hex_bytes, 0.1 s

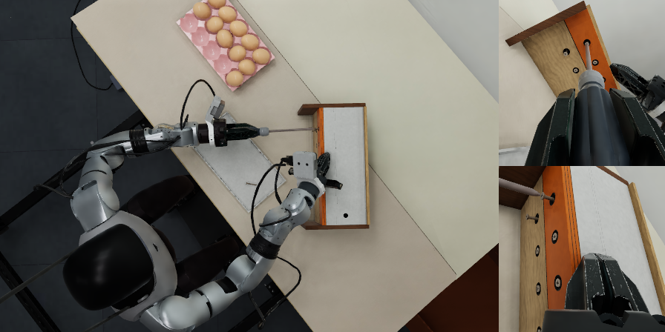R 182 1091 64, 46 50 73, 82 -56 -13, 0. L 7 1120 128, 100 1 6, 3 -91 -41, 26. Camera 1221, 0 100 4, 100 0 0

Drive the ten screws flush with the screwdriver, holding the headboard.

801804805805801806FFF7F880480B800800800FFF
